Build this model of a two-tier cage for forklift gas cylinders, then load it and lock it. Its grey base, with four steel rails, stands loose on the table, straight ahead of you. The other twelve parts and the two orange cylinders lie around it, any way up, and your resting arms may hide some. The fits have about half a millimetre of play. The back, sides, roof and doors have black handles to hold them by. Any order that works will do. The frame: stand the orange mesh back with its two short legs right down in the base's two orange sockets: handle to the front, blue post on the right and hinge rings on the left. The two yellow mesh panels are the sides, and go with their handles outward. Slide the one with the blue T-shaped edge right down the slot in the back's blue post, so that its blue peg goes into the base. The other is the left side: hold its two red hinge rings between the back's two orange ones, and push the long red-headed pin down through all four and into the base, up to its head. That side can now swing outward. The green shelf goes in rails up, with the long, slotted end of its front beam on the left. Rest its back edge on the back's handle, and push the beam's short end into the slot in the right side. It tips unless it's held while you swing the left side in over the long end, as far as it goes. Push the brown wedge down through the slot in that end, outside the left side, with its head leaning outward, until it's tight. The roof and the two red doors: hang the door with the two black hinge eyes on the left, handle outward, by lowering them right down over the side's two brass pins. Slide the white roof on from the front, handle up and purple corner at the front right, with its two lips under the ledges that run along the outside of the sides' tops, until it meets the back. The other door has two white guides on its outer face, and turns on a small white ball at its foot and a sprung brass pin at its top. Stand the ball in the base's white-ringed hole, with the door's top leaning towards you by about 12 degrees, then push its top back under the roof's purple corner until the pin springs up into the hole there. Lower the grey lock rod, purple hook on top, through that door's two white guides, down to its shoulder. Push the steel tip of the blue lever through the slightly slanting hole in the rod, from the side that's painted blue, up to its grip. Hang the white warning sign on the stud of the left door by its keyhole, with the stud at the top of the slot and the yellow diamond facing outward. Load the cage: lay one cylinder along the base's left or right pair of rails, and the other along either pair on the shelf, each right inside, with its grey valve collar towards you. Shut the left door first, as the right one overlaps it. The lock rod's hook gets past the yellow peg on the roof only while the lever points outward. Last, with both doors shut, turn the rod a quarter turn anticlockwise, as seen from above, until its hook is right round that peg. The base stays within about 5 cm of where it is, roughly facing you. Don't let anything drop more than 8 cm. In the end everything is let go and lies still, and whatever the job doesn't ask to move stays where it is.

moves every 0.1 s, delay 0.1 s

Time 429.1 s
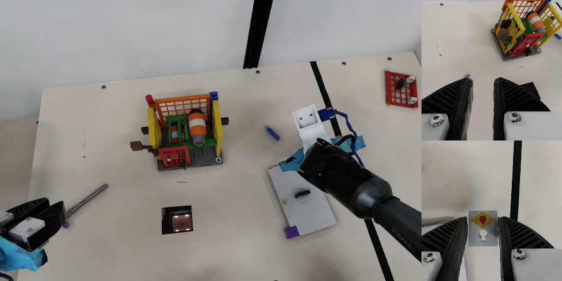C565 R559656318532584544587455521031 L431621279536563569593473476019

R470490501496477487490
R470490500496477487490
R469489500496478487490
R469489499497478487490
R469489498497478487490
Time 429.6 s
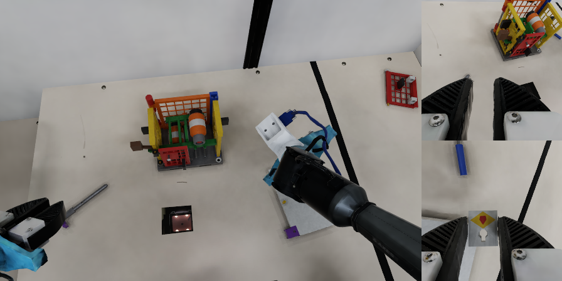C565 R546653317531581549567445549031 L431621279536563569593473476019

R469489496497478487490
R469489495498478487490
R469488494498478486490
R469488494498478486490
R469488493498478486490
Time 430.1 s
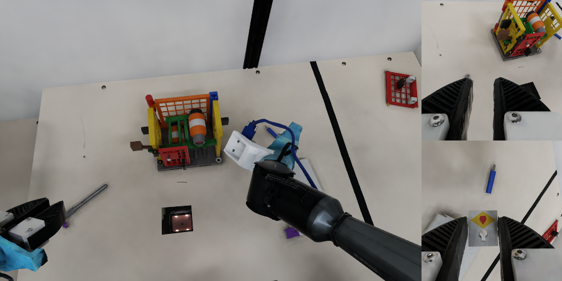C565 R534650314528579555538438569031 L431621279536563569593473476019

R469488491499478486490
R469488490499479486490
R469487489500479486490
R469487488500479486490
R469487487500479486490
